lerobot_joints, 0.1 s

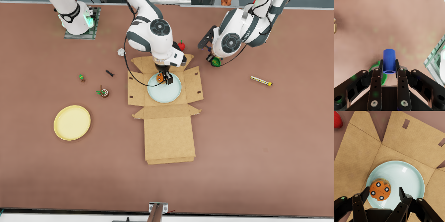R joints 35 35 21 -107 -18 140 -52, 363 6 62, 0 4 -100, 88 48 2, 76. L joints -32 7 -7 -147 -19 126 104, 202 273 67, -53 5 -85, -65 62 44, 26. Camera 838 29 927, -32 -1 -95, -2 100 0
{"right_j1.pos": 35.0, "right_j2.pos": 34.5, "right_j3.pos": 21.4, "right_j4.pos": -107.0, "right_j5.pos": -17.9, "right_j6.pos": 140.2, "right_j7.pos": -51.9, "right_grip.pos": 86, "left_j1.pos": -31.8, "left_j2.pos": 7.3, "left_j3.pos": -7.3, "left_j4.pos": -147.0, "left_j5.pos": -19.3, "left_j6.pos": 125.9, "left_j7.pos": 104.0, "left_grip.pos": 30}

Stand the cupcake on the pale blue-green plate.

{"right_j1.pos": 22.6, "right_j2.pos": 27.6, "right_j3.pos": 31.0, "right_j4.pos": -114.3, "right_j5.pos": -4.3, "right_j6.pos": 143.0, "right_j7.pos": -65.4, "right_grip.pos": 85, "left_j1.pos": -31.8, "left_j2.pos": 7.3, "left_j3.pos": -7.3, "left_j4.pos": -147.0, "left_j5.pos": -19.3, "left_j6.pos": 125.9, "left_j7.pos": 104.0, "left_grip.pos": 15}
